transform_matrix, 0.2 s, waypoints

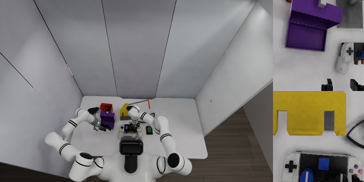R 363 -22 84, 0 1 -100, 8 -100 -1, 51. L 317 203 154, 1 -38 -93, 0 -93 38, 42. Camera -121 -16 1337, 57 -2 -82, -1 -100 1
right matrix: 0.997 0.078 0.001 0.363 0.078 -0.997 0.005 -0.022 0.001 -0.005 -1.000 0.084; gripper: 0.051
left matrix: 1.000 -0.003 0.005 0.317 -0.001 -0.927 -0.376 0.203 0.006 0.376 -0.926 0.154; gripper: 0.042

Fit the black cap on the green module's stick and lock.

right matrix: 1.000 0.001 0.001 0.364 0.001 -1.000 -0.003 -0.026 0.001 0.003 -1.000 0.083; gripper: 0.052
left matrix: 1.000 -0.003 0.005 0.317 -0.001 -0.927 -0.376 0.203 0.006 0.376 -0.927 0.154
